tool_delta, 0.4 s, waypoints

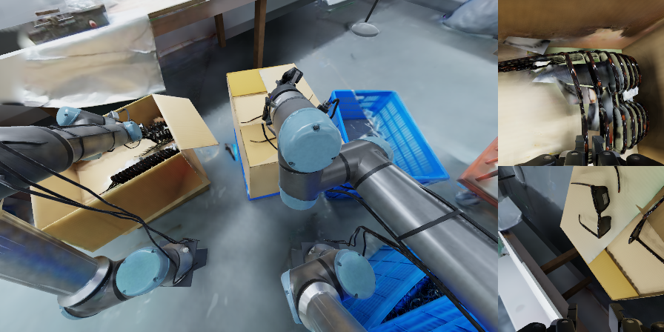R 76 299 396, -2 42 91, -49 79 -37, 34. L -539 673 520, 36 85 37, 81 -49 33, 11. Camera 1108, 0 89 45, 100 0 0

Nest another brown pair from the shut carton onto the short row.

R500500500500500500501 L501503461500500500499
